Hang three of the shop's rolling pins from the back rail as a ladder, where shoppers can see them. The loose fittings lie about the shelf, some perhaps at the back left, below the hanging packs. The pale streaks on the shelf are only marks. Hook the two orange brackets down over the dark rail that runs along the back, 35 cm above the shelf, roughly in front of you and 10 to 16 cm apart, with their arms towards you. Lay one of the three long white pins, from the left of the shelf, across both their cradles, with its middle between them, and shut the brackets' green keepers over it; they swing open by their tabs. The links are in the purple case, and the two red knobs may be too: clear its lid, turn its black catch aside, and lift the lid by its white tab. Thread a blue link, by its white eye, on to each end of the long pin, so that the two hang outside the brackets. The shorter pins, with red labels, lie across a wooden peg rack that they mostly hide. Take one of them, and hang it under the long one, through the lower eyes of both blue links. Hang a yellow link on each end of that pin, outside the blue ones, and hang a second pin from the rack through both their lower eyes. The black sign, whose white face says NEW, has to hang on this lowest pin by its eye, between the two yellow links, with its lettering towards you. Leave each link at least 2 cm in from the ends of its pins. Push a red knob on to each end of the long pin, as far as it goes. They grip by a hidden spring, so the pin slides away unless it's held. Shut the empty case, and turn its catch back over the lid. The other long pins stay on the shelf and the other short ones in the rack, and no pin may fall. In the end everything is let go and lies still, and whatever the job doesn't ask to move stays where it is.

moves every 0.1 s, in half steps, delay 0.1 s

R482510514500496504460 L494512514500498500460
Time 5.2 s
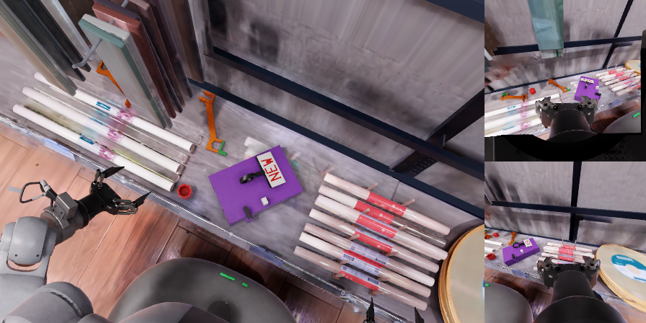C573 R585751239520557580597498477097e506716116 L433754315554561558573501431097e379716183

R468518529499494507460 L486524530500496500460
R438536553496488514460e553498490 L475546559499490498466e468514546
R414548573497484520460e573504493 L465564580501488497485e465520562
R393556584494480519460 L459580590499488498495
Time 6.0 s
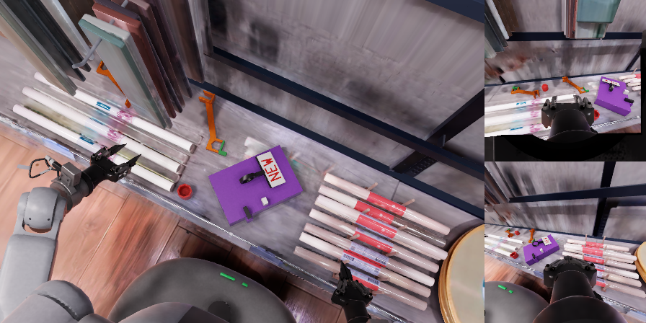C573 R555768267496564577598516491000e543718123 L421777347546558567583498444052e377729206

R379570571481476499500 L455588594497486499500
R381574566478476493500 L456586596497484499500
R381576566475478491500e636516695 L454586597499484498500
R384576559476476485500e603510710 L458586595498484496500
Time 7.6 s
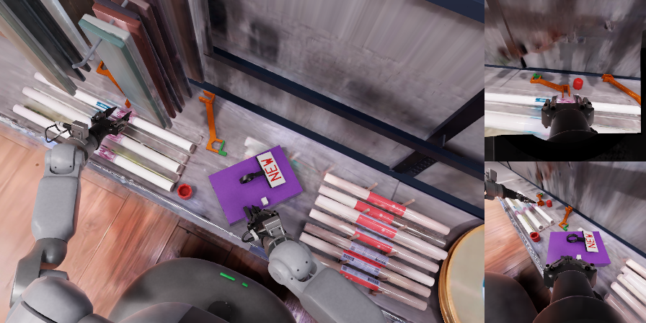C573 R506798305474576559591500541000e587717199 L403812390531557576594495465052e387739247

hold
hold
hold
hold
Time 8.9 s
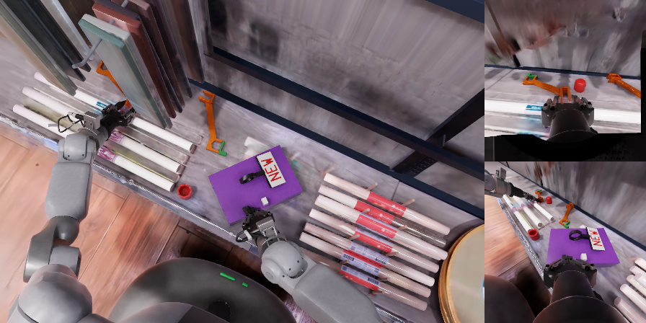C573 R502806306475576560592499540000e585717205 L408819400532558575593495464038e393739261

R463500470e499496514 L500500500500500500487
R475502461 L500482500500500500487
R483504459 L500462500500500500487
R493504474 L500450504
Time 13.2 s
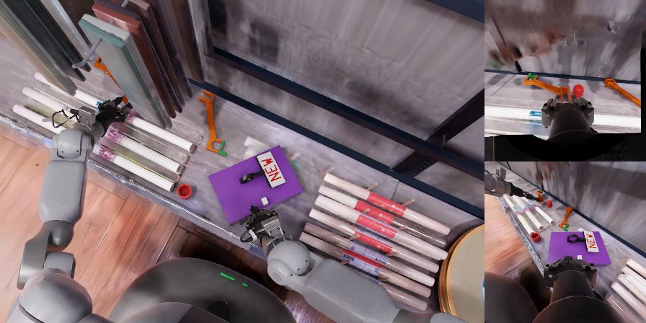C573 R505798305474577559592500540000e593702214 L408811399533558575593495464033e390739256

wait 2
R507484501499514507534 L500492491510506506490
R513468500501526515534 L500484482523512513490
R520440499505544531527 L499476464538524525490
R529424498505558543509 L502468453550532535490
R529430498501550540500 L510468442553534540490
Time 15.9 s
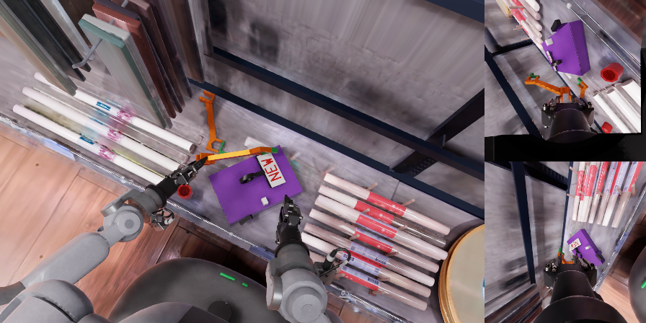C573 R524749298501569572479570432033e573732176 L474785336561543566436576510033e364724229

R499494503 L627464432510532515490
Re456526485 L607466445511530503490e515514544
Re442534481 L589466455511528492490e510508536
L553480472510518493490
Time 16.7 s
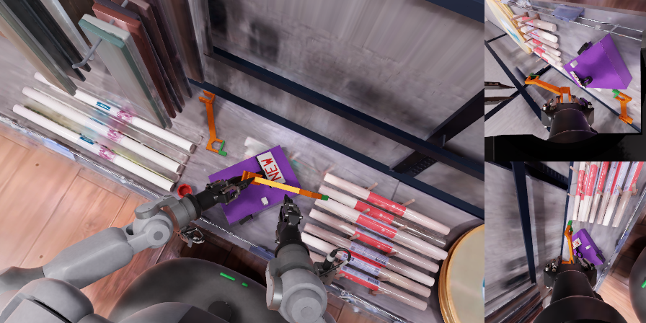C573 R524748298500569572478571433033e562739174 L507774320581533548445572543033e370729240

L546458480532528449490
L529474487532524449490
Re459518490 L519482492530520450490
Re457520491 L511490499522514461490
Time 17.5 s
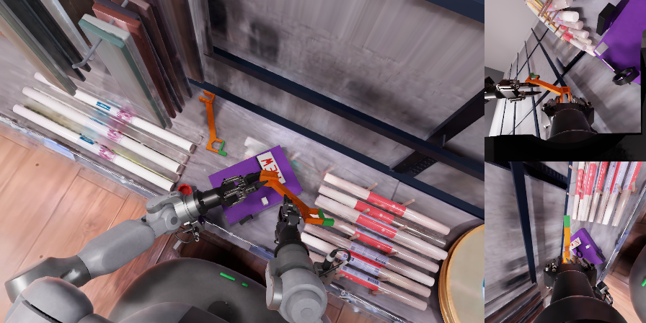C573 R524748298501569572478571433033e555742173 L515762317592474529496568573033e384738244

L503498496
L503498496
L503498496
hold
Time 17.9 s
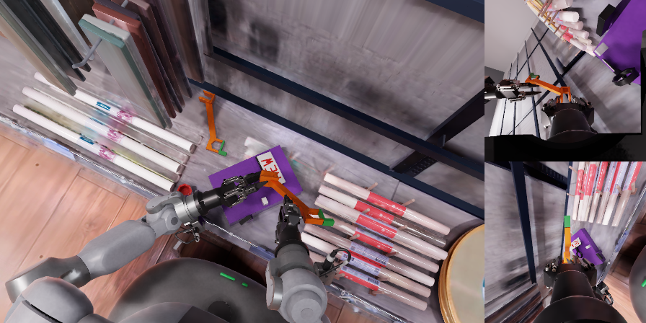C573 R524748298501569572478571433033e554742172 L516762317592474529496568573033e384738244

hold
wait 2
R501512511502492504500
R505522522504484507500
R517532523500492504500
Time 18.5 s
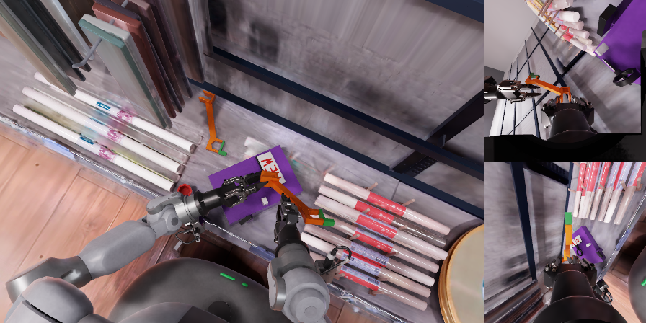C573 R522750300493567573481571433033e554742171 L516762316592474529496568573033e384738244

R516528521
R501522520
R496516518
R496514514
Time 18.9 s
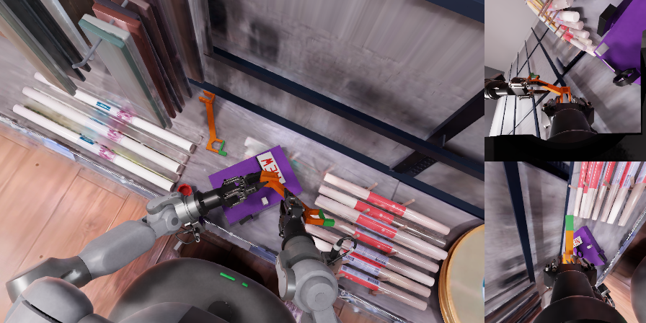C573 R525754304493568573480571432033e554742171 L516762316592474529496568573033e384738244

R498510510
R499508507
R498508510
R497510511
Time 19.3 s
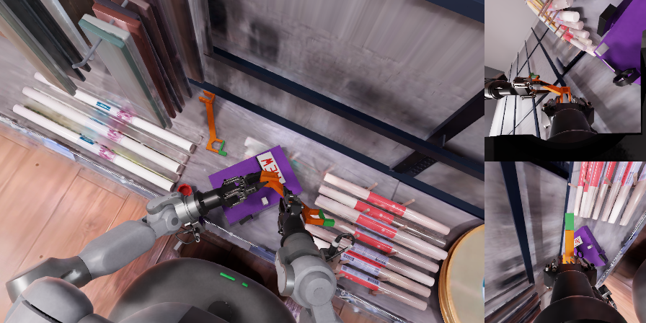C573 R524755305493568573480571432033e554743172 L516762316592474529496568573033e384738244

R498510510
R498508508
R498504505500500500466
R499502503500500500466
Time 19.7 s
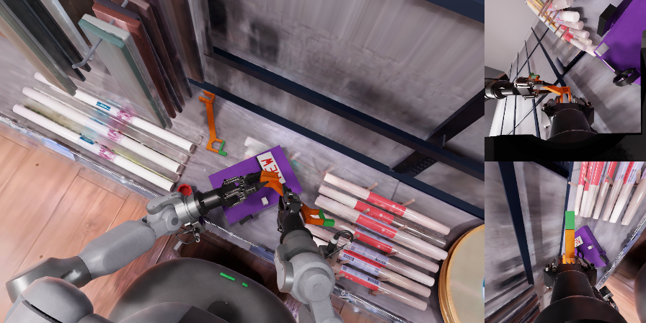C573 R524757307493568573480571432022e553743173 L516762316592474529496568573033e384738244

R499502503502500499478
R500502500500500500487
R500502500500500500487
R500502500500500500487
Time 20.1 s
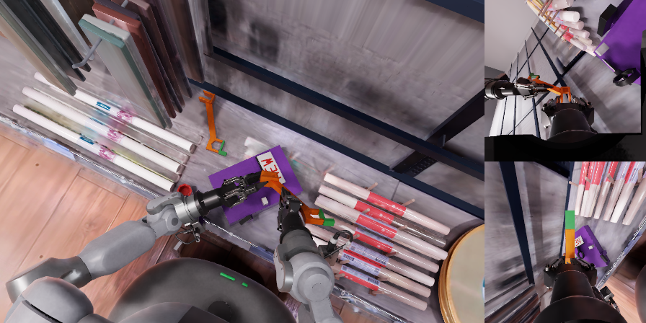C573 R524757307493568573480571433014e553743173 L516762316592474529496568573033e384738244

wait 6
L500500500500500500520
L500500500500500500520
L500500500500500500516
R500496500 L498504501
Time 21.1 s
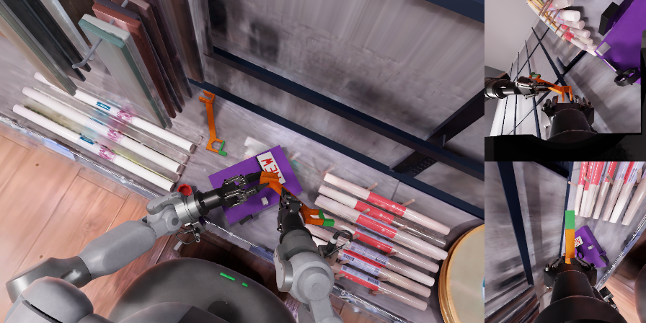C573 R524758307493568573480571432014e553743173 L516761316592473529497568573050e384738244

R500496500 L498504501
R500496500
R501496502
hold
hold
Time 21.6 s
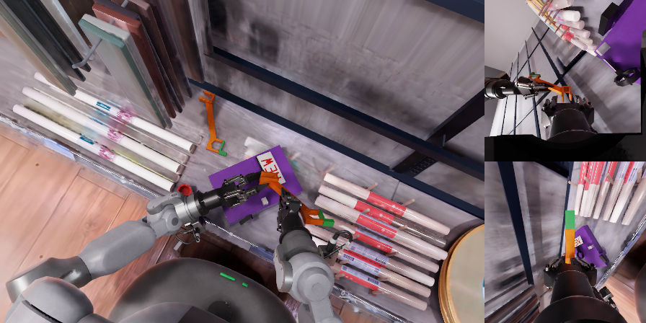C573 R524757307493568573480571432014e553743173 L516762316592473529497568573052e384738244

L478508493
L457514487
R507486492501498493490 L440500482494510492486
R513474482503498485490 L437478479490520481486
R537468496510494459490 L469436489481534465490
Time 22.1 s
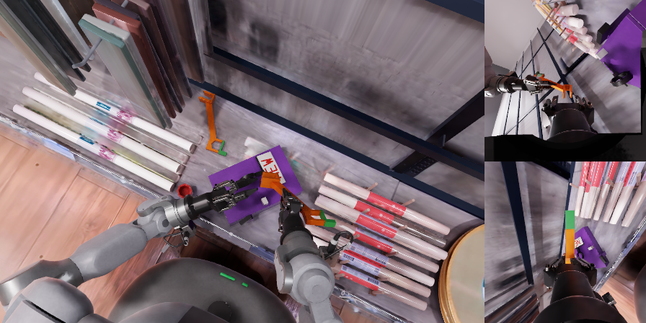C573 R525755306495567574483572433014e555742173 L507761312592469524505570571044e382737244

R553470510513490434490 L504404495474548451500
R561466517514488424490 L519384501468550444500
R561464517514490424490 L514394501463548447500
R555468514512494437490 L504406498452546453500
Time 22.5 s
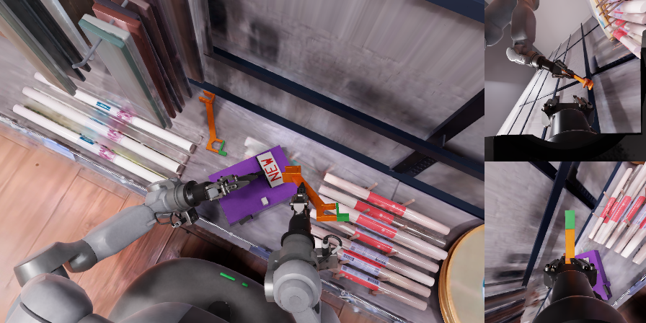C573 R538747309521555581522578441014e564738174 L506741311580440504552573545038e389739253

R544478511508496451490e517488498 L494412501446544458500
R529488507505498470490e506496494 L483432498444536467500
R515496503501500486490 L477442499443530474500
R529484507506498472490 L479466495458520484500
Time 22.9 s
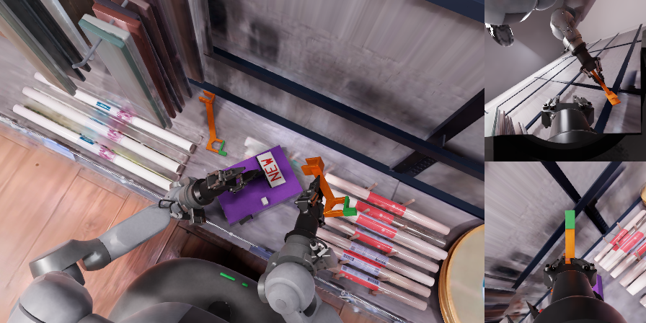C573 R547741311534542584546571447014e569735174 L504724312562423513578562498038e393741254

R547470516509498457490 L484478495473510492500e466486496
R567462523512500437490 L484486504478506496500e464482508
R580452530516502424490e523482501 L487492498479508495500
R581458534514504420490e518486504 L472498503456508494500
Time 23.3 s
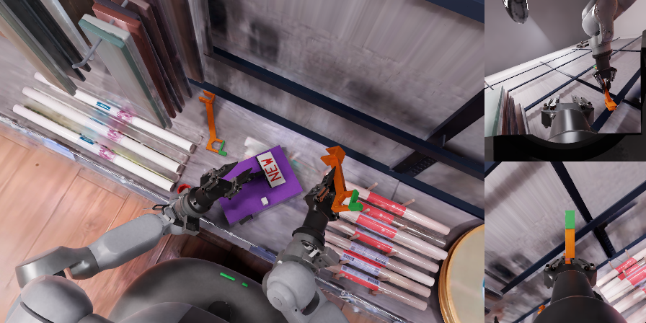C573 R559730316546513588574549454014e574731175 L500720313558423527581553477038e384737250

R580462539514506420490 L455506513435508496500e415454473
R573468543514506424490 L440518511426502497500e398436475
R568478543513506430490 L442530515422496498500
R549502537508506455490 L444552518420490499500
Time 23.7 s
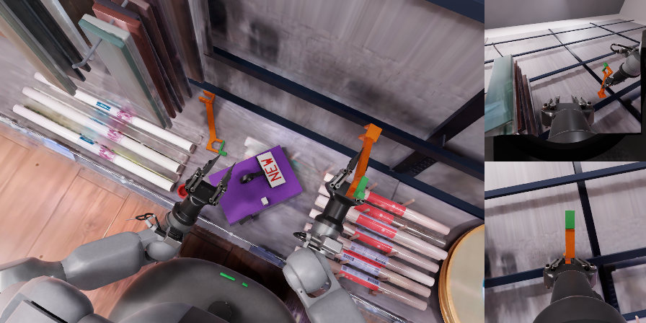C573 R573721324546476586589508455014e577729178 L488728319556448564583532454038e370728244

R538522532503504476490e488512520 L442564531421484501500
R512518518502500490490e485514510 L446580540424478502500
R509506504 L450588547427474503500
L460598557430470501500e513516473
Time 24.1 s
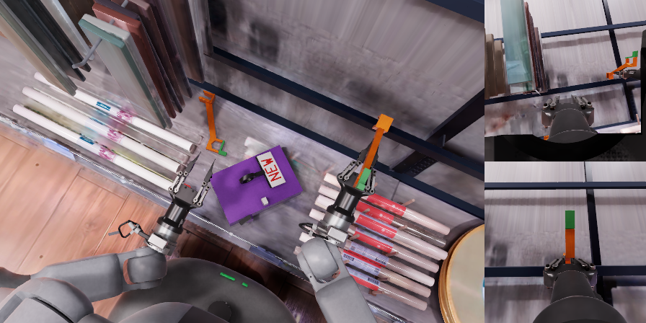C573 R577724328544471585589500454014e577730181 L477745327545490589589510455038e361721240

L466602564437468502500e539544468
L476606570445466500500
L485606578453466500500
L492612583461468503500
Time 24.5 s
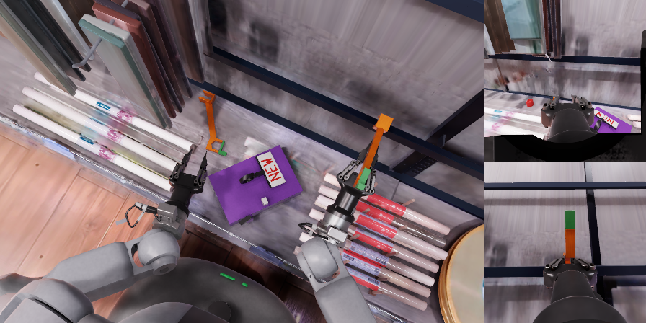C573 R577723328544470585589500454014e576730181 L470769340524534591597495477038e370729237

L498614585463470504500
L505618586468472504500e630564526
L514614590473474505500e635552537
L516610577476478506500
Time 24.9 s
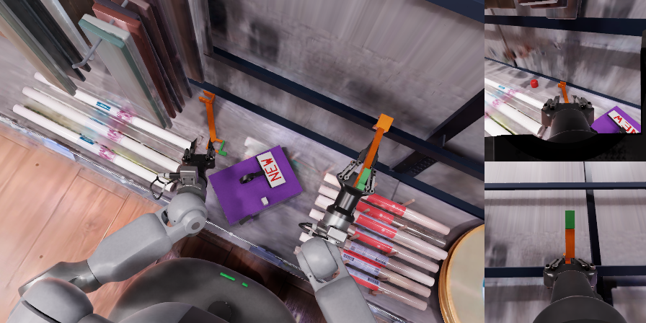C573 R577723328544470585589500454014e576730181 L472792357505557582600494499038e393742243

L512598573480480506500
L507576551486486503500
L503554535490490503500
L500528516495494503500
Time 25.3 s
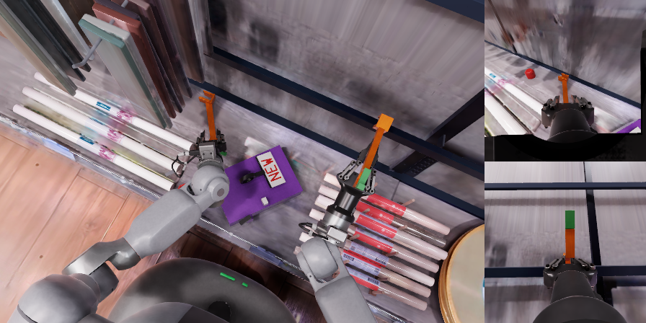C573 R577723328544470585589500454014e576730181 L475809370494566575599497511038e412746253

L501510506e502496517
Le492496511
hold
hold
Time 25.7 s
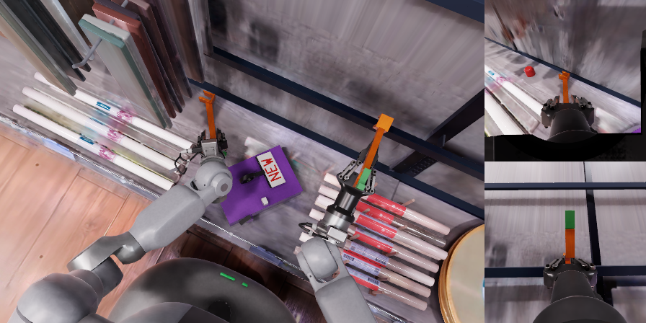C573 R577723328544470585589500454014e576730181 L475812371492567573599498513038e415746256

hold
R503514505 L500512516
R505526509 L499526532499498503500
R505520513491500505490 L497538540
R505504518482498509490 L499544541
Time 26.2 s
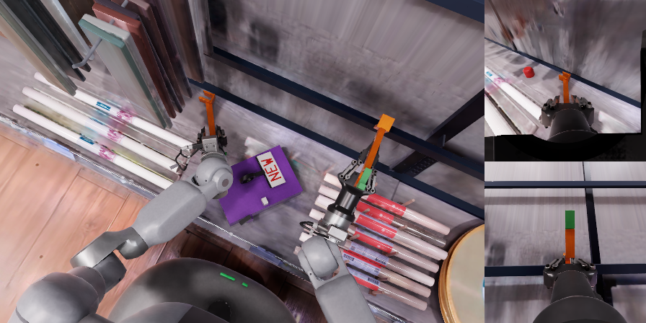C573 R579727330545473585588500453014e576730182 L475816377491567574599498514038e417745260

R507486517477498512490 L493536529e506488537
R510482515472498515490 L496524518e498488530
R507498510477500512490 L498510510501502502462
R505508504488500507490e495504496 L499504503500502500462
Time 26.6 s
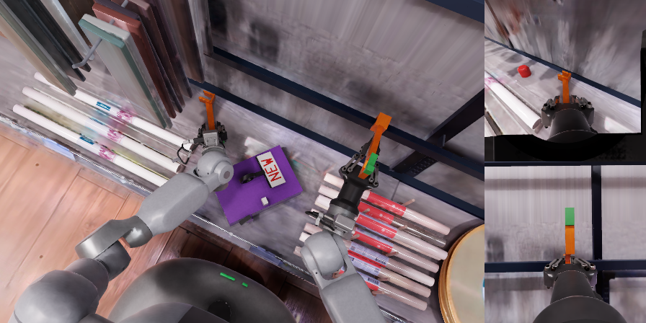C573 R579726333546491588589500454014e579728182 L474820381490567573599499514032e419743265

R503510501493500504490e491508496 L500502500500500500475
R503506501 L500500500500500500481
L499480498498500501481
L499460498498500501481
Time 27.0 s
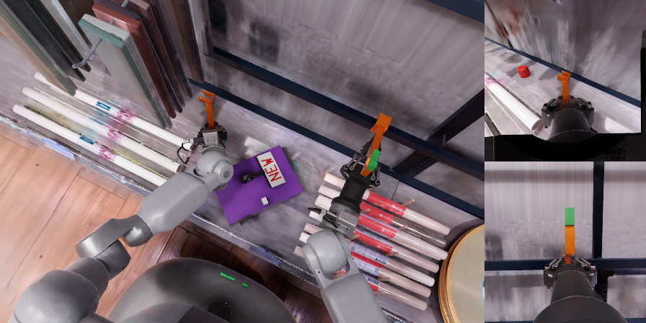C573 R580727333547496588588500453014e578728182 L474820381491568573599499513020e418743265

L508418494507498496490
L515390485512496493490e467502486
L536382456521496484490e464508462
L549382435527498479490
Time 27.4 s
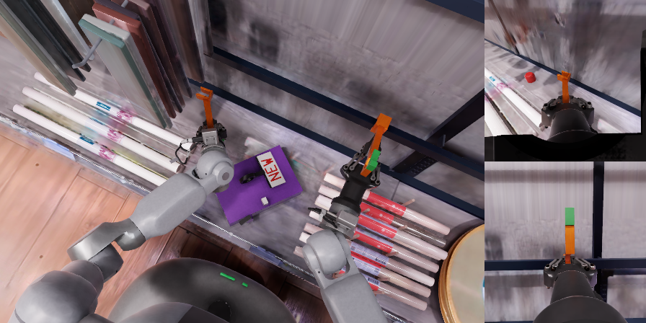C573 R580727333547496588588500453014e578728182 L475801377490562578598494517020e413744260

L559398412519502467490
L563400410513504457490
L560396413507506449490
L559398412502510444490
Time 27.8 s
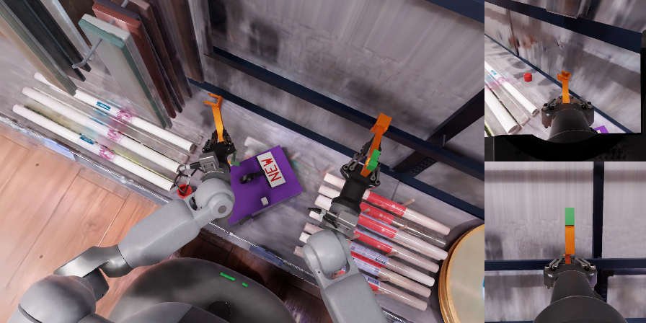C573 R580727333547496588588500453014e578728182 L485786360505556583595471514020e405745249

L561396415500512441490
L564398416497516436490
L567398421495518435490
L563398428493520436490
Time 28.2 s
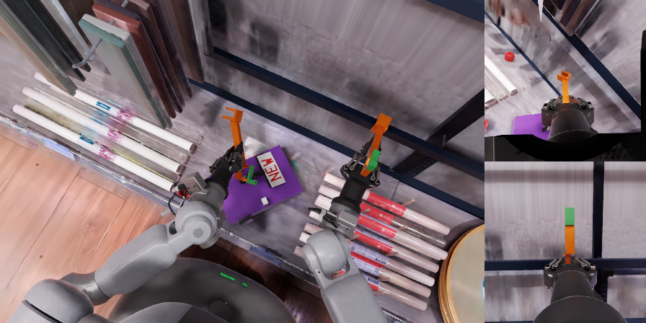C573 R580727333547496588588500453014e578728182 L499768342537549579574433507020e396744235

L561408445492520443490
L552420461491518453490
L538442478495512469490
L522460490497508481490
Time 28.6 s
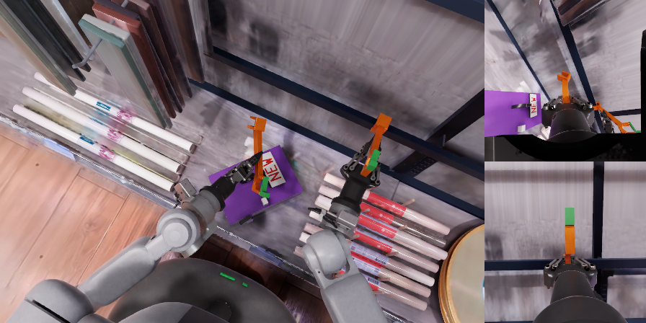C573 R580727333547496588588500453014e578728182 L512752330563536569545411505020e391742228

L522468490496508484490e491498514
L523464492498508483490e492498515
L549442490492516472490
L572422487486526462490
